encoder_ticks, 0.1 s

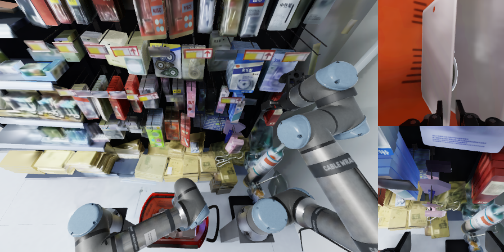R joints -72 -53 -112 -78 82 17, 371 -418 1164, 47 0 -88, -1 -100 -1, 88. L joints -153 -193 -83 -45 102 -81, 34 118 179, -15 77 -62, 12 -61 -78, 19. Camera -115 -31 1662, 63 -2 -78, -2 -100 1
1229,1442,778,1157,2979,2237,88,303,-154,1108,1542,3205,1131,19

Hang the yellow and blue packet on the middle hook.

1229,1442,778,1157,2979,2237,88,319,-148,1097,1540,3197,1121,7
